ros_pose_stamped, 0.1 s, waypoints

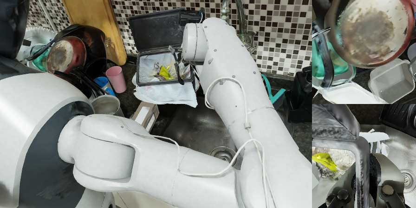R 407 -232 278, 58 48 -66, 45 -86 -23, 8. L 354 440 341, 73 -30 -61, -41 -91 -4, 121. Camera -171 -520 731, 57 46 -68, 45 -87 -21
right_pose: {position: {x: 0.4070, y: -0.2318, z: 0.2781}, orientation: {x: -0.894, y: -0.173, z: -0.363, w: 0.199}}
right_gripper: {position: 0.0080}
left_pose: {position: {x: 0.3539, y: 0.4398, z: 0.3407}, orientation: {x: 0.875, y: -0.194, z: 0.436, w: 0.076}}
left_gripper: {position: 0.1206}

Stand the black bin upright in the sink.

right_pose: {position: {x: 0.3979, y: -0.2622, z: 0.2714}, orientation: {x: -0.899, y: -0.142, z: -0.371, w: 0.187}}
right_gripper: {position: 0.0000}
